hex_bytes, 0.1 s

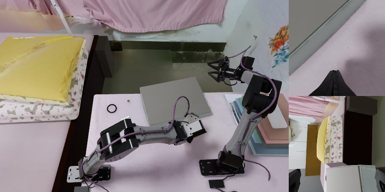R 368 797 641, -82 27 51, 33 94 3, 90. L 194 855 300, 30 83 46, 84 0 -54, 0. Camera 912, -1 86 50, 100 2 0

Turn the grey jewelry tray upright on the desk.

8008008008057F58060008058057FF800800800FFF
